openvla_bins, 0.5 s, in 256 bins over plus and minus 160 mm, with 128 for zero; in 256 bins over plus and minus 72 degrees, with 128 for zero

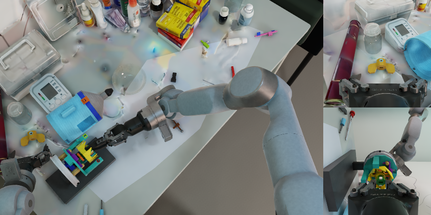R -213 125 1192, -87 46 -17, -2 -37 -93, 22. L -421 128 1272, -15 -41 90, 98 -20 7, 100. Camera 1280, 0 -35 -94

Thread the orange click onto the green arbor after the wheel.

121 134 126 128 128 128 0 128 128 128 128 128 128 253
